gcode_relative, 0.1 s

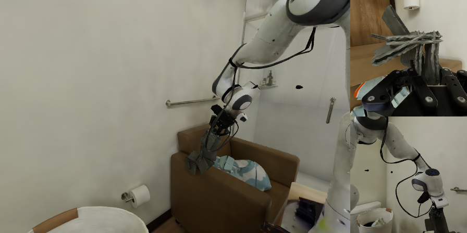R 526 -254 151, 57 2 -82, 81 -19 55, 36. Camera 131 530 458, 64 -73 -24, -75 -66 1

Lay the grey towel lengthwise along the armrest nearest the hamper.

G91 G1 X-8.4 Y-5.0 Z-6.6 A2.1 B-0.5 C-3.5 S0.1
